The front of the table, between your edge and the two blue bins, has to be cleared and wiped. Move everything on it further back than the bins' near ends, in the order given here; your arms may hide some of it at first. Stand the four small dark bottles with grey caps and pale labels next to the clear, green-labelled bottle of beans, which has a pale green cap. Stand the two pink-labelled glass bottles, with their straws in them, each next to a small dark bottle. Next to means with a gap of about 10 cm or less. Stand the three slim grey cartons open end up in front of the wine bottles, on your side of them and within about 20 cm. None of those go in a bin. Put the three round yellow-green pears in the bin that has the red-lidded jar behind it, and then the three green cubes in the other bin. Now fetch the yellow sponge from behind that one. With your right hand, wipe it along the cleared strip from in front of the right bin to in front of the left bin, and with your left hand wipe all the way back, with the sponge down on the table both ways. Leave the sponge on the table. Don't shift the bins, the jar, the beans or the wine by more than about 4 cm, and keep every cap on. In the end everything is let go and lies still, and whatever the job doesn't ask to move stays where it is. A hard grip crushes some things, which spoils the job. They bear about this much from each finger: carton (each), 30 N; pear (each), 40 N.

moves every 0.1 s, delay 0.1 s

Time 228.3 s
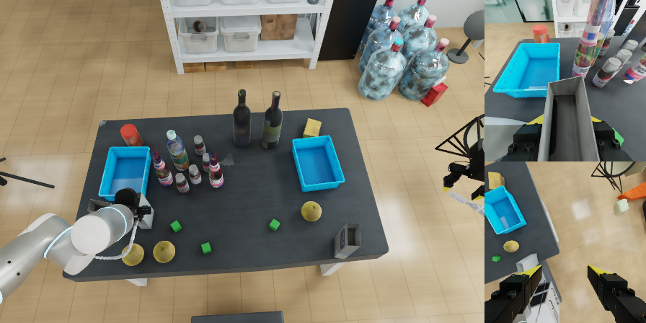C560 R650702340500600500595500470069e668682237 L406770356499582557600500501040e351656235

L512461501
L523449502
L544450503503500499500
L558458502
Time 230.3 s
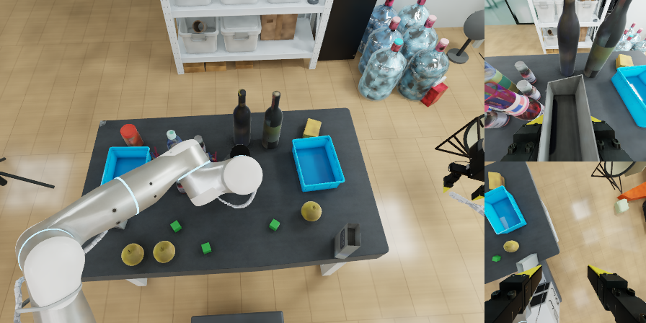C560 R650702340500600500595500470069e668682237 L501755394497582557600502503040e406663291

L532506564
L531508564501498498500
L530513560501498498500
L529517557
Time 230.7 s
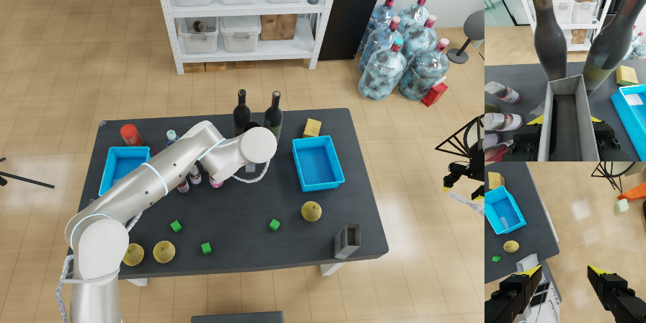C560 R650702340500600500595500470069e668682237 L510758416497582557600501504040e419675302

L521522540
L514526525
L508523511
L504519504
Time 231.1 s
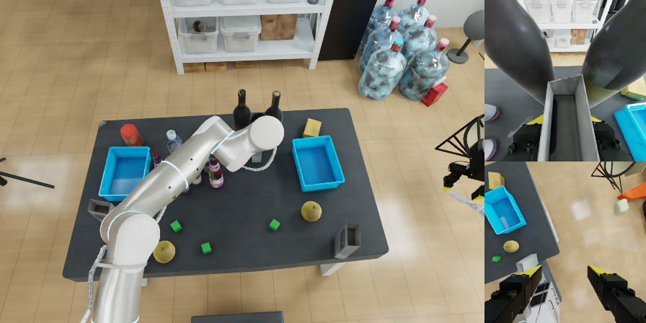C560 R650702340500600500595500470069e668682237 L516768430497582557600500505040e430690309

L501509502
L499502502
L499499502
hold
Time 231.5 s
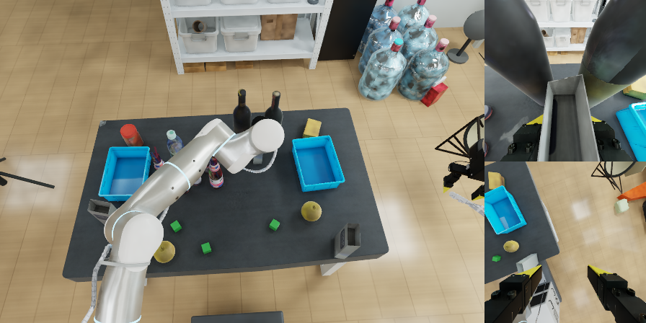C560 R650702340500600500595500470069e668682237 L517770430497582557600500505040e431692309

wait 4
L500499500500499500529
L500499500500499500529
L501487499500500500518
L501475499
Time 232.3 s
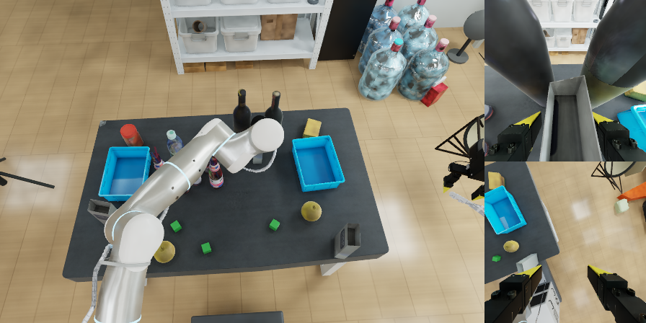C560 R650702340500600500595500470069e668682237 L516770430497582557600500506066e431691309

L502452500
L502435501
L511432490500501498500
L519437479499502498500
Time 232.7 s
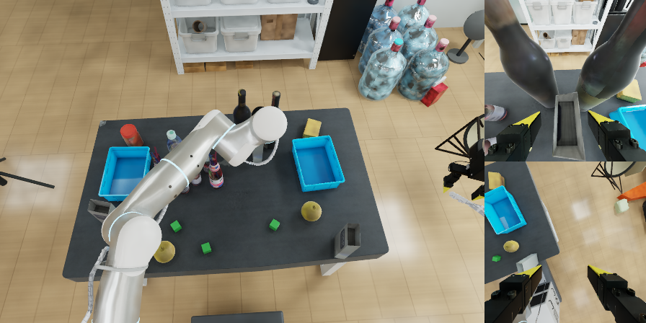C560 R650702340500600500595500470069e668682237 L517751428496583556600501505067e432684305

L531453461498504499500
L539466450498504499500
L544480441497505500500
L545488438496506500500
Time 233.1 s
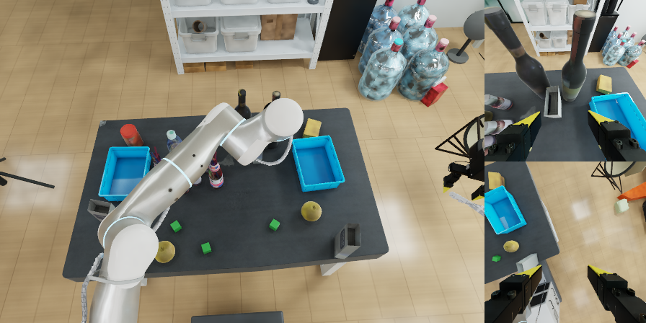C560 R650702340500600500595500470069e668682237 L530738412500585553600500501067e435676299

L545494438496506500500
L544497438496505500500
L544501437496506501500
L545503437496506501500
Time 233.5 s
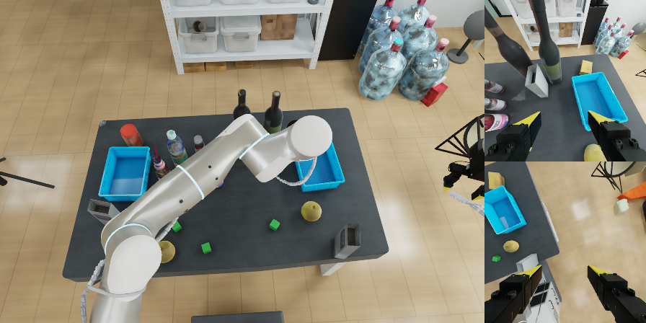C560 R650702340500600500595500470069e668682237 L547736390503588548600500494067e440671293

L545506436495506501500
L545508437495506501500
L544509437496506501500
L544510437496506501500
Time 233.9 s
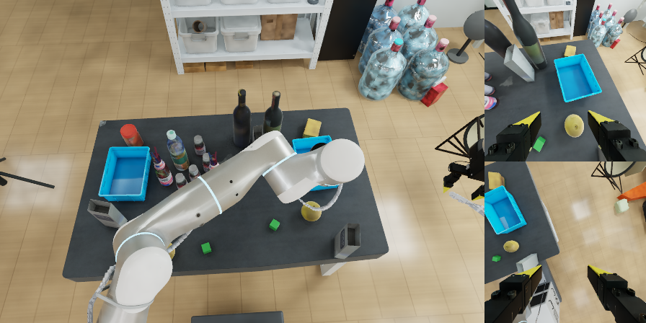C560 R650702340500600500595500470069e668682237 L564739367505591542599500488067e449669288

L544511436495505501500
L544511437496505501500
L544511438497505501500
L544511438496505501500
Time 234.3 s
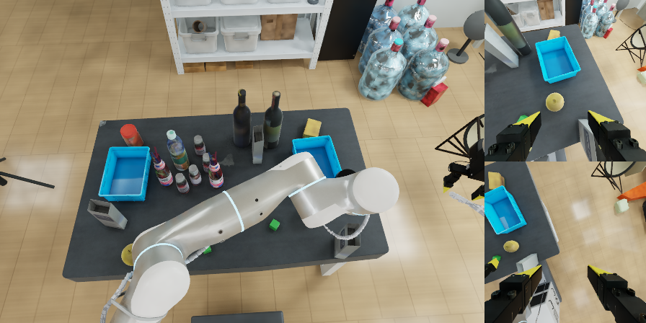C560 R650702340500600500595500470069e668682237 L581743344506593536598500482067e459671283

L537510448497504500500
L530508458498503500500
L516504477
L507500490
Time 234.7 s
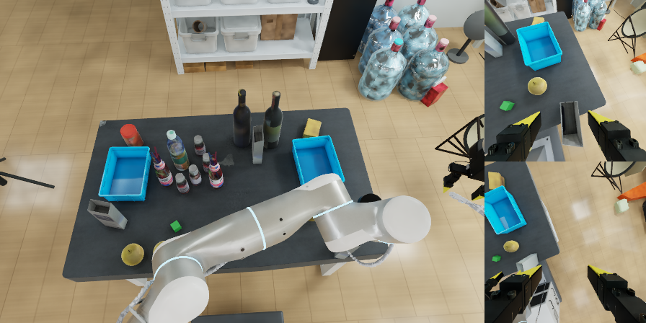C560 R650702340500600500595500470069e668682237 L593747329507594533597500477067e467673279

L501499498
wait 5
L500508498500498500500
L500516497500496500500
L500534496500496501500
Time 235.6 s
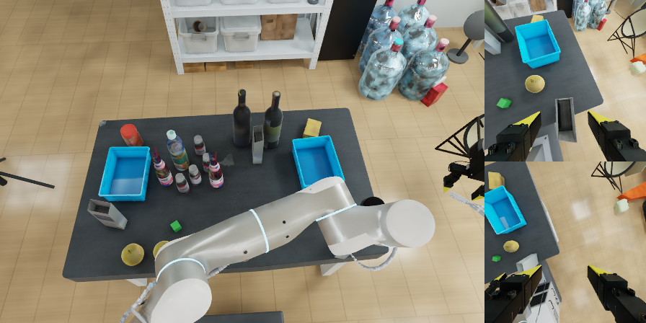C560 R650702340500600500595500470069e668682237 L594748328507594533598499481067e468674279

L499547496500497501500
L497551498
L495548499
L496536500
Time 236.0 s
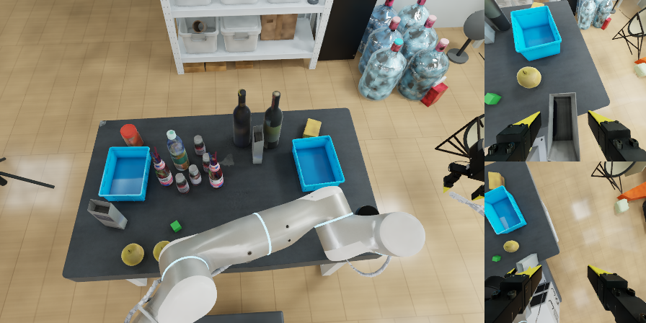C560 R650702340500600500595500470069e668682237 L594764327507594534599499484067e470677280

L497526499
L499514500500500501494
L499507500500500501494
L499504501500500500487
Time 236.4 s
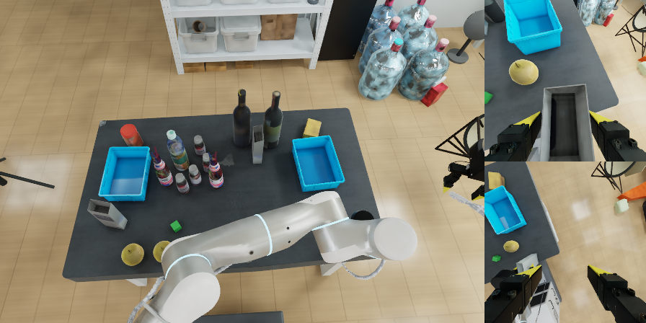C560 R650702340500600500595500470069e668682237 L594770327506594533599500484062e471680282

L499502501501500500487
L499502501501500500487
L499501501500500500487
L499501501500500500487
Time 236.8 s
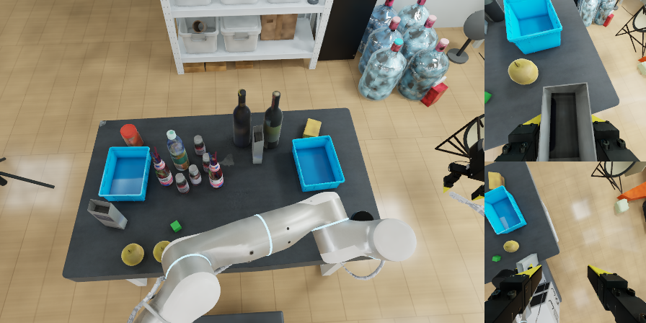C560 R650702340500600500595500470069e668682237 L594771327506594533599500484042e471680282

L499501501500500500487
L500501501500500500487
L500501501500500500487
L500500500500500500494
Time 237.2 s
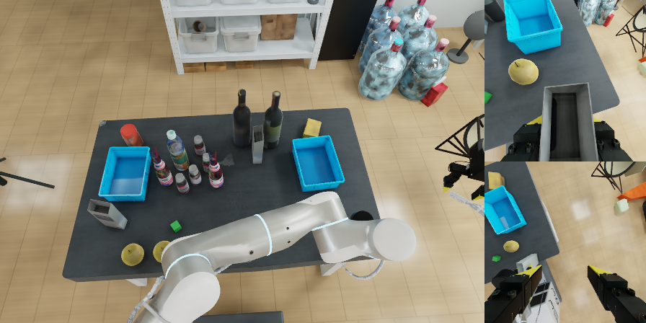C560 R650702340500600500595500470069e668682237 L593771327506594533599500484039e471680282

L500490501500500500494
L500479501500500500494
L497458506500501500504
L495443511
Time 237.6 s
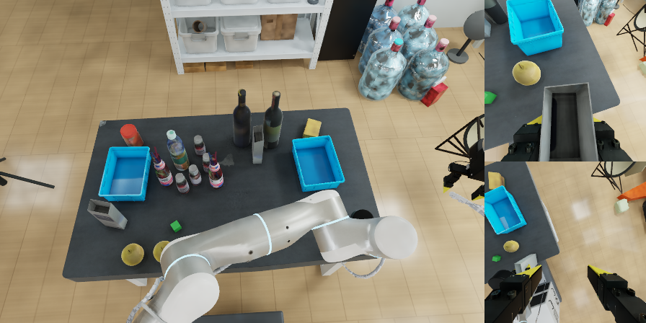C560 R650702340500600500595500470069e668682237 L592765328504594533598502482039e469677281

L487439525501500497500
L479443536501501497500
L467459547
L463471553500500499500
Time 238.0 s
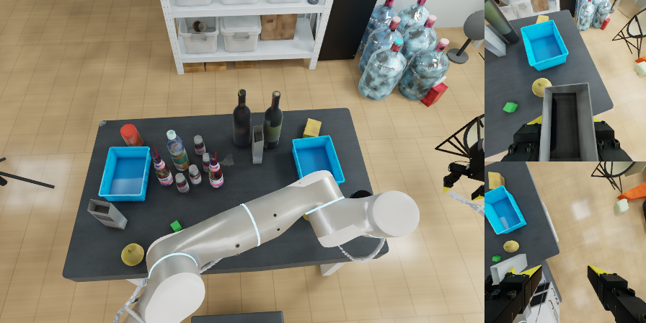C560 R650702340500600500595500470069e668682237 L584745339507594534598500479039e461671282

L458485556
L458492556500500499500
L457498557500501499500
L456502557499501500500
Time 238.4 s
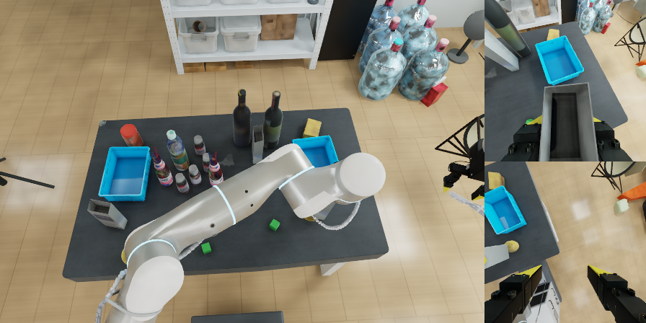C560 R650702340500600500595500470069e668682237 L568741360508594534597500476039e450670288

L456506556
L457507556500500499500
L458509556
L457512556499500500500
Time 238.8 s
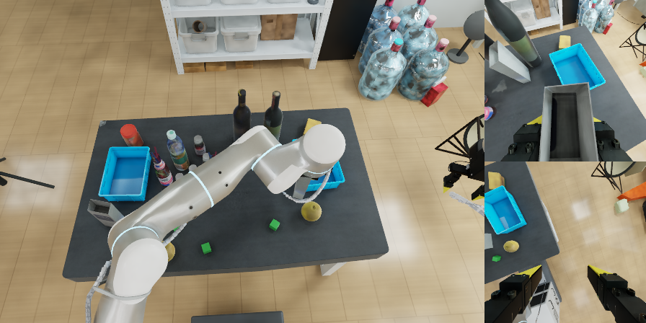C560 R650702340500600500595500470069e668682237 L551744381509594533596500473039e440673295

L458518555
L460522554500499499500
L464534547500500500500
L468543541
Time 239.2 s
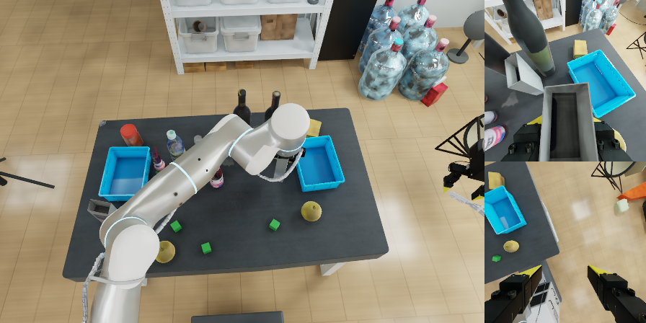C560 R650702340500600500595500470069e668682237 L535752401510594534596500471039e434679302

L480546525499500500500
L490544511
L497533501
L500524497
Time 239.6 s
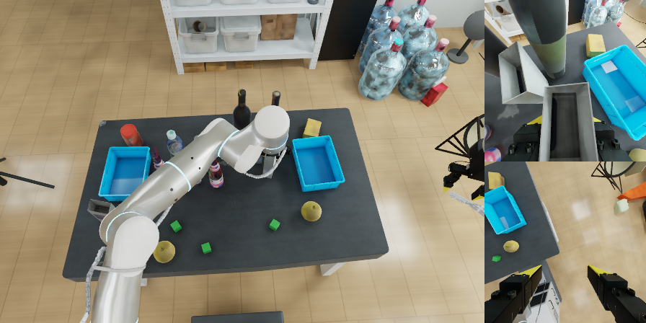C560 R650702340500600500595500470069e668682237 L529768408510594533596500471039e431686307

L502511498
L501504499
hold
hold
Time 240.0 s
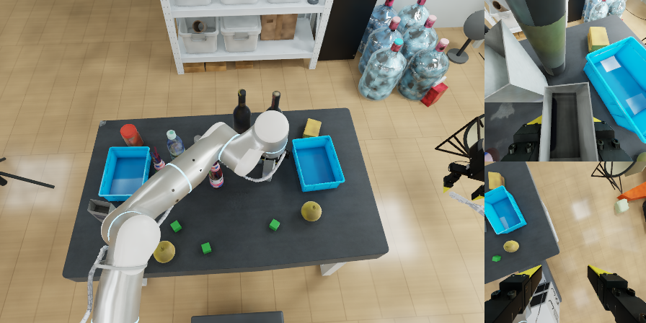C560 R650702340500600500595500470069e668682237 L529770408510594533596500471039e431688308

hold
L501499499500500500530
L501499499500500500530
L501488500500500500519
L501477500
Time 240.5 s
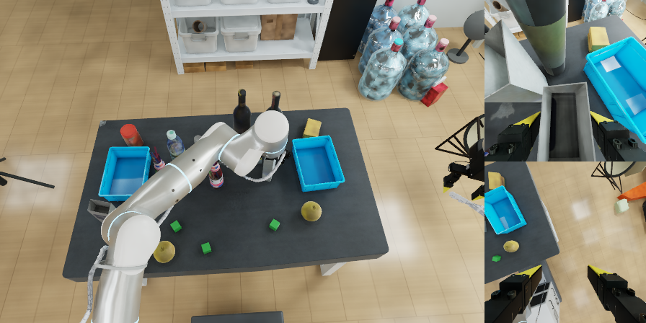C560 R650702340500600500595500470069e668682237 L529770407509594532596501471068e431687307

L502457501
L502444501
L494447493501503499500
L485457484501506499500
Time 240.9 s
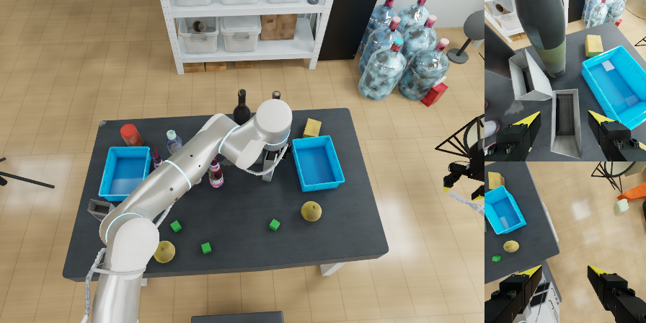C560 R650702340500600500595500470069e668682237 L529754406510594532595500469068e428680304

L468474468500509499500
L458483457500511499500
L450491449499512500500
L448495448499513501500
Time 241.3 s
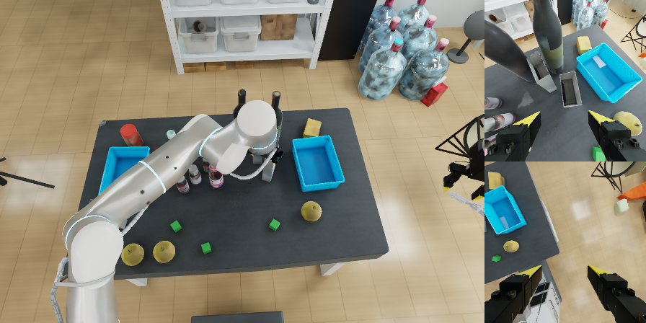C560 R650702340500600500595500470069e668682237 L516746391516594531590500455068e410669296

L448497446499515501500
L448498447499515500500
L445499449499515500500
L444500452499515500500
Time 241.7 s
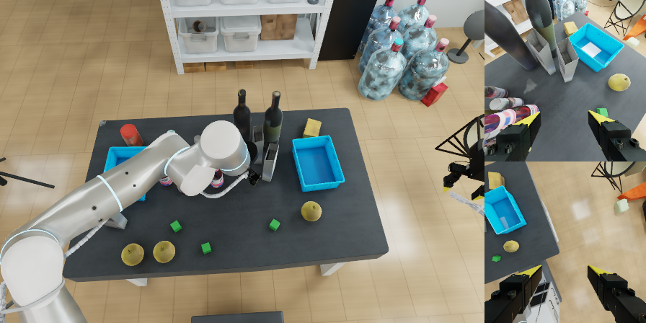C560 R650702340500600500595500470069e668682237 L498746371521594527576501436068e387661284

L440500458499515500500
L437500463499516500500
L433500471499515499500
L431499476500514499500
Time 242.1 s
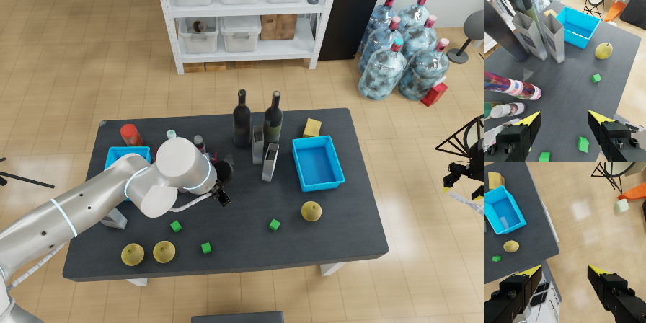C560 R650702340500600500595500470069e668682237 L476746356528594520556501417068e367658268

L429500482500514499500
L429500485499514500500
L427500490499514500500
L428499494500514499500
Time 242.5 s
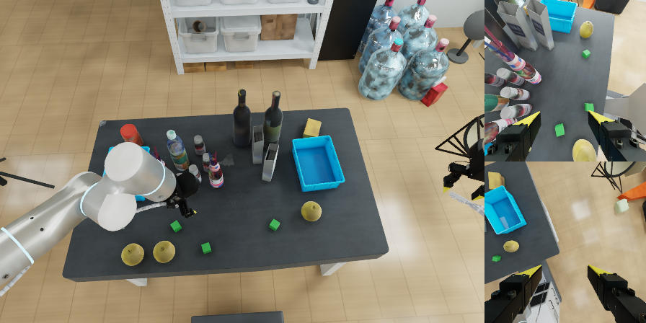C560 R650702340500600500595500470069e668682237 L450746349532594512532501405068e354658250

L426500498499512500500
L426501500499512500500
L428499504500511500500
L427499506500510500500
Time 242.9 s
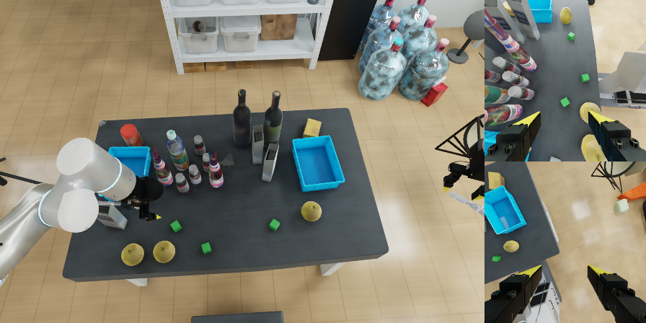C560 R650702340500600500595500470069e668682237 L422747346533594503509500400068e349658236

L428498509500511499500
L427498511499510500500
L428499512500508500500
L431498514500508500500
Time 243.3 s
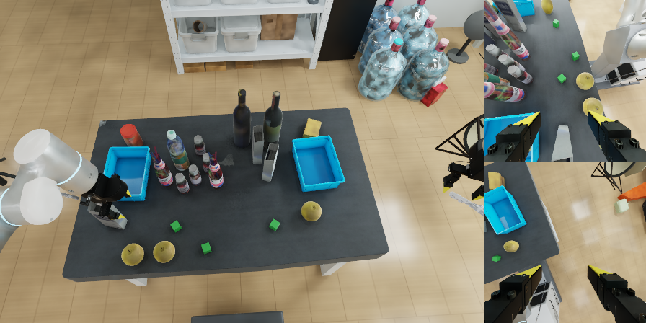C560 R650702340500600500595500470069e668682237 L396746348534594496488500401068e347658231

L440499511500505500500
L451499512500503500500
L474500506
L491500504
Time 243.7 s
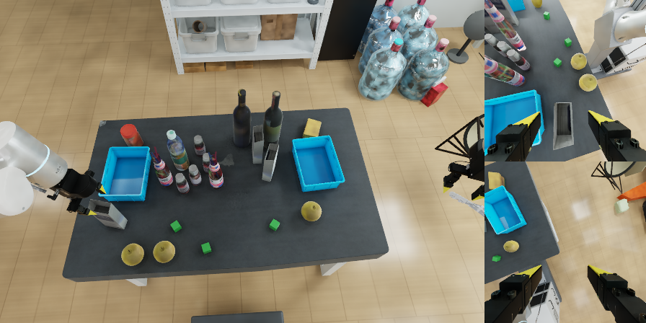C560 R650702340500600500595500470069e668682237 L377746351533594494481500402068e346659232

hold
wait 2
L500509500
L498517500
L498534498
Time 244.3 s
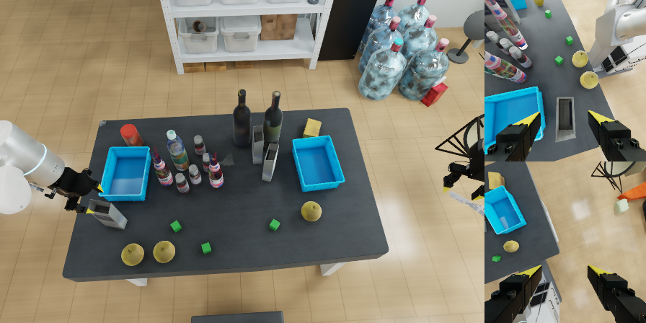C560 R650702340500600500595500470069e668682237 L376748352533594494481501402068e346660233

L498545498
L499548495
L500545494
L501533495
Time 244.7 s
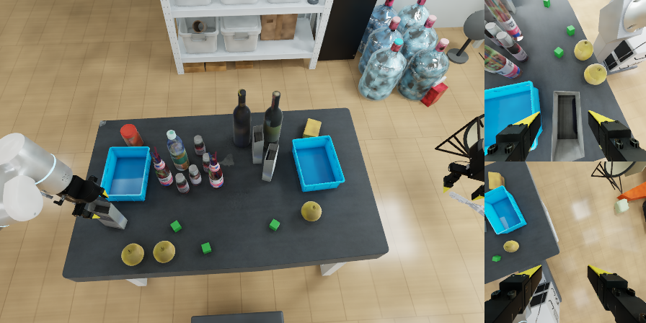C560 R650702340500600500595500470069e668682237 L375764353533594495481501402068e345661236

L501524495
L500513498500501500494
L500507498500501500494
L500503498500500500487
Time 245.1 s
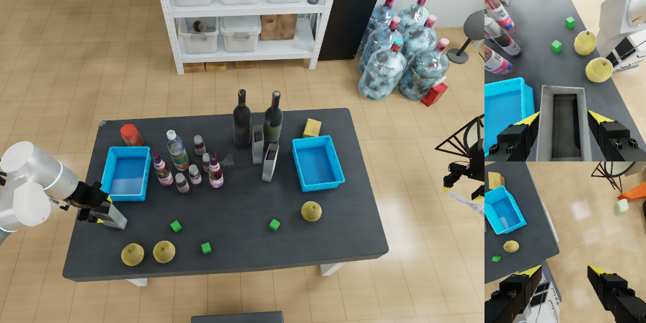C560 R650702340500600500595500470069e668682237 L376770352533594494481500402063e344662238

L500501499500500500487
L499501499500500500487
L499501499500500500487
L499500499500500500487
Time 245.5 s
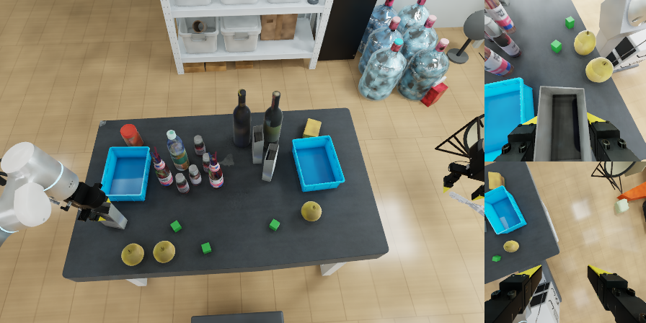C560 R650702340500600500595500470069e668682237 L376771351533594494481500402043e344662239

L499500500500500500487
L499500500500500500487
L500500500500500500487
L500500500500500500494
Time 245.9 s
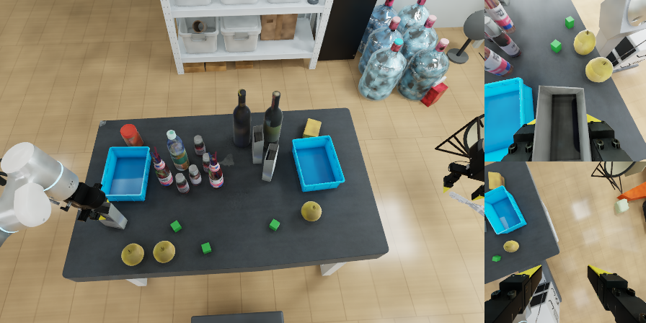C560 R650702340500600500595500470069e668682237 L376771351533594494481500402039e344662238

L502489500500500500494
L505478499500500500494
L523465500501499500504
L540457499
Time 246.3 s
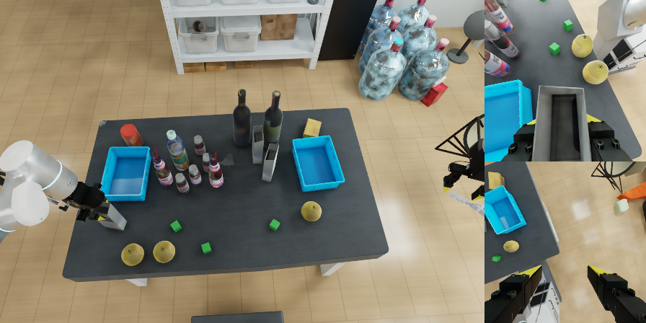C560 R650702340500600500595500470069e668682237 L378765350533594493483498401039e345661237

L555456496
L562458494
L565462492
L566463491
